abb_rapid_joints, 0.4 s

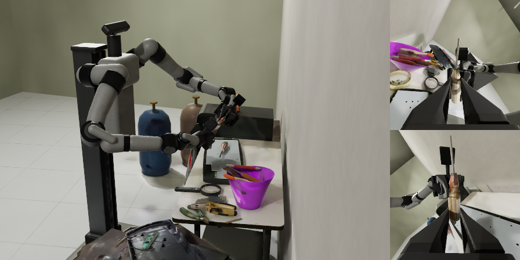R joints -6 50 -25 -118 72 16 -40, 447 -21 210, 32 94 10, 77 -19 -61, 21. L joints -32 40 -35 -97 65 32 -56, 473 -15 244, -3 -100 -8, -80 -2 60, 20. Camera 939 -1664 833, -31 89 -34, 94 33 0
T_ROB_R: MoveAbsJ [-5.6,50.3,-24.8,-117.5,71.8,15.7,-39.8], vmax, fine, tool0;
T_ROB_R: g_MoveTo 21.3;
T_ROB_L: MoveAbsJ [-32.1,40.2,-34.6,-96.8,65.1,32.0,-56.4], vmax, fine, tool0;
T_ROB_L: g_MoveTo 20.3;

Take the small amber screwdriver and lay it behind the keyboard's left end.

T_ROB_R: MoveAbsJ [-5.9,50.3,-24.9,-117.2,71.7,15.9,-40.2], vmax, fine, tool0;
T_ROB_R: g_MoveTo 44.2;
T_ROB_L: MoveAbsJ [-32.1,39.9,-34.8,-96.4,64.6,31.8,-57.1], vmax, fine, tool0;
T_ROB_L: g_MoveTo 0.0;
